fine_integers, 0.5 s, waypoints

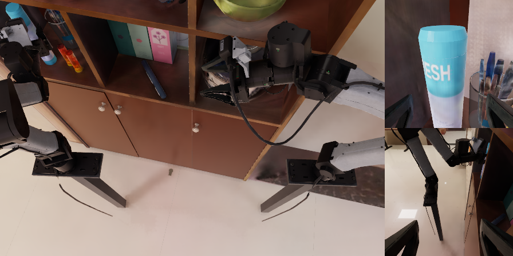R 108 -24 348, 2 95 -31, 100 -3 -2, 65. L 365 530 191, 94 34 -6, 34 -94 0, 76. Camera -253 0 918, 39 1 -92, 3 -100 0
10812,-2395,34784,-14713,-14116,-10426,6540,36520,53015,19120,-20937,-3596,-19798,7609

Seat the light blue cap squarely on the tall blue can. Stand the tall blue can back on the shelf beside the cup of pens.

10817,-2372,34781,-14713,-14126,-10442,6636,29228,50412,20070,-20663,-3576,-20069,7632
